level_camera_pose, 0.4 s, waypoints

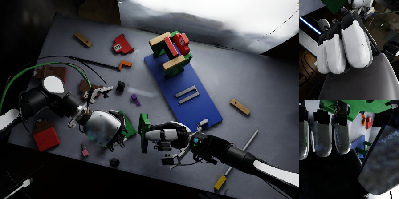R -6 843 93, -86 -26 43, 14 -95 -29, 74, tips 41 122 73, 46 21 81, 26 78 11, 41 75 -2, 54 74 -18. L -121 813 112, -9 97 -21, 75 -7 -65, 83, tips 34 -124 78, 36 -14 82, 23 -72 15, 36 -75 1, 52 -72 -12. Camera 985, 0 97 24, 100 0 0
R499711273414474543514405471074t500500500i500500500m500500500r500500500l500500500 L470703278491597479575493435083t500500500i500500500m500500500r500500500l500500500

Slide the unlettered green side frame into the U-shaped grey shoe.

R502709287437483576514402489030 L470703278491597479575493435081
